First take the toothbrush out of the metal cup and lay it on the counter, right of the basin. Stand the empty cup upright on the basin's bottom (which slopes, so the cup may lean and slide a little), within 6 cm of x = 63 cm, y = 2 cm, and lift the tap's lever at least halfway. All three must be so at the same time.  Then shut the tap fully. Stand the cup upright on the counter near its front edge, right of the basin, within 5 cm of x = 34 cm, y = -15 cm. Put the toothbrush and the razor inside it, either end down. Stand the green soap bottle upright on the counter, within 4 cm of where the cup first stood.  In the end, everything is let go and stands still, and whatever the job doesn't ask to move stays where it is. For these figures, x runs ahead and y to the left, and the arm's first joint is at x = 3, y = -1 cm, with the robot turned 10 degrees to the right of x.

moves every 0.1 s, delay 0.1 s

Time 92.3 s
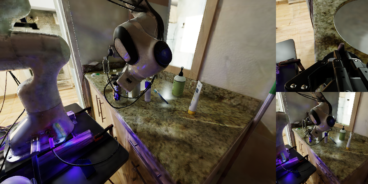C526 R476554396452549573587514548013e427433354

R500500499499500500514
R500500499499500500514
R500500499499500500506
hold
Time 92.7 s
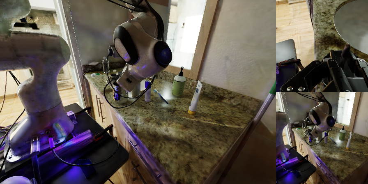C526 R476554396452549573587514548027e427433354

hold
hold
hold
hold
hold
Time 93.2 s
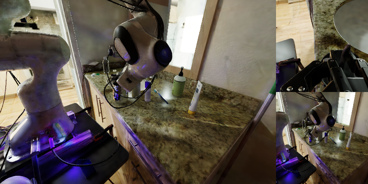C526 R476554396452549573587514548027e427433355

hold
R503491496
R506483491
R512468482499500500500
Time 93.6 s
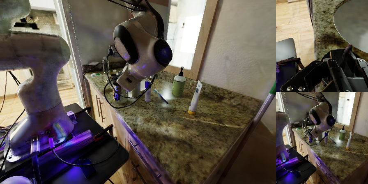C526 R476554395453550573587514547027e427433356

R518457475497500499500
R525454466487500494500
R530455459478501490500
R536463470471501487500
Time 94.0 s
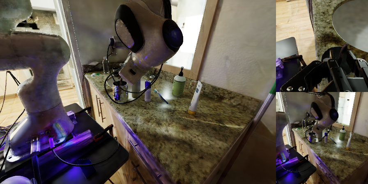C526 R482544387455554571588513545027e422434362

R540469484466501485500
R548477510464501485500e466528568
R557483527464501485500e475529562
R566489538463502484507
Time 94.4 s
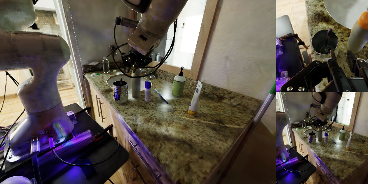C526 R495535381466579552591513540027e412438379

R571491544464503484507
R573497546465504483510
R573503544464504483505
R566520542464504483505
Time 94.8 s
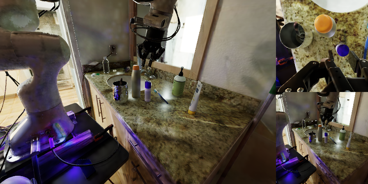C526 R515533395483597519594509534036e409447394

R559535542463504484500
R543553538466504485500
R530566533468503486500
R518567523474503489500e502561542
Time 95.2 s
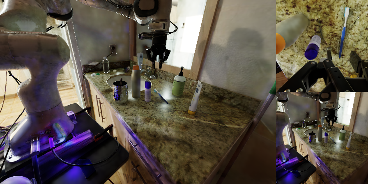C526 R529542409500599486596504529039e410461408

R510563516478503491500e501553532
R507547510485502494500
R506534507491502496500
R506519505496501499500
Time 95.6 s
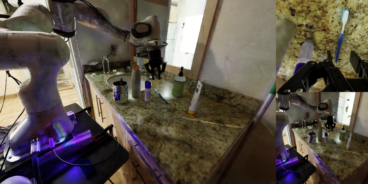C526 R531560415510593464596500527039e408477419

R505511504
R505506504
R504506504
R503506504502501502500
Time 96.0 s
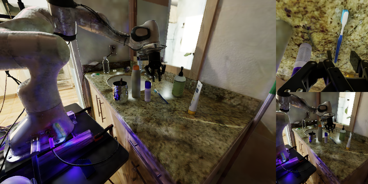C526 R532562415511591461596499527039e408481420

R501506504
R499505504
R498503504
R497500503
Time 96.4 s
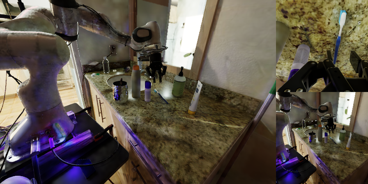C526 R533564415510591461597500526039e410481420

R498499502
R498499501
hold
R499501498
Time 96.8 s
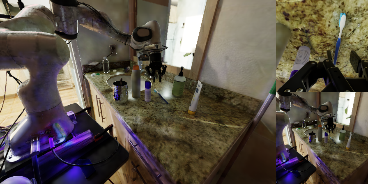C526 R532563416509592463597501526039e410479420

R500502497
R500502497
R500501497
R500501497
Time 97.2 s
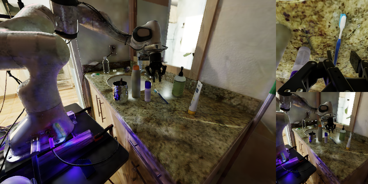C526 R532564416509592463597501526039e410479420

R500500498
hold
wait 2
R502510496
R505520493499498499500
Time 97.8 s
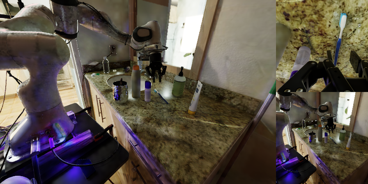C526 R532564416509592463597501526039e411479420

R508532489499497500500
R511540486500496500500
R511539486500496500500
R511535487501496500500
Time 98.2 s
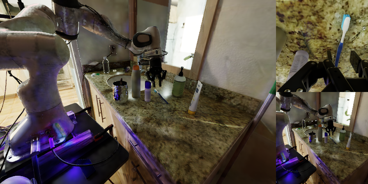C526 R533572413510592462596501527039e412480420

R509528489501497500500
R508524491
R507516494
R506510496
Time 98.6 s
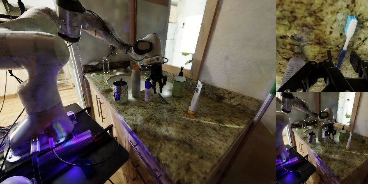C526 R535580410511592462596500528039e414483421

R506505497
R505504498
R504503498
R503501498
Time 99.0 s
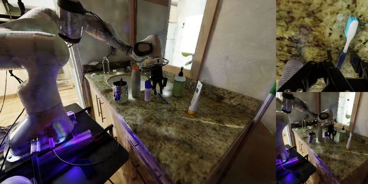C526 R535582410511592463596500529039e415484422

R502500499499499500461
R501499500499500500461
R501498501500500500464e501497499
R501497502500500500474e501496499
